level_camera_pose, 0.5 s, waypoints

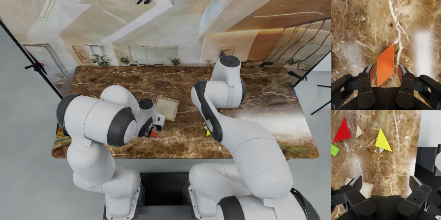R 232 829 474, 2 100 2, 4 1 -100, 85. L -80 1104 460, 0 100 0, -15 0 -99, 45. Camera 1144, 1 88 48, 100 -1 0
R558707368502600502504501400085 L480776365500600500485500401045

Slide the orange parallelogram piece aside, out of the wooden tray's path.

L480780365500600500486500401045
